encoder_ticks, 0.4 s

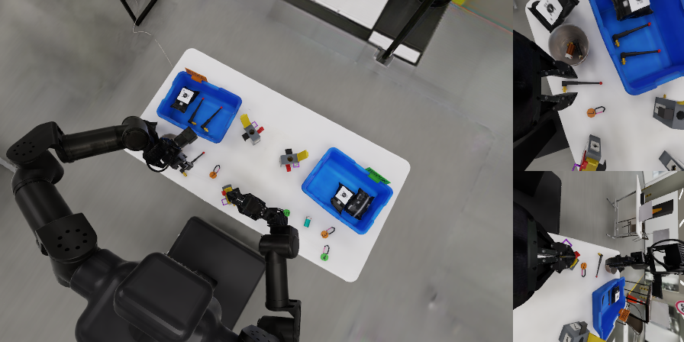R joints -2 -20 28 -108 13 19 66, 310 59 92, -3 84 -54, 100 4 0, 0. L joints -53 71 -70 -111 117 59 43, 334 293 75, 12 -6 -99, -30 -95 2, 36. Camera 292 -82 1152, 15 9 -98, 52 -85 0
2020,1816,2372,820,2193,2267,2802,0,1446,2860,1251,787,3377,2719,2535,36

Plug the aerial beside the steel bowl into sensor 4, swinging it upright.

2021,1814,2373,822,2196,2274,2802,0,1452,2848,1244,806,3359,2718,2528,36
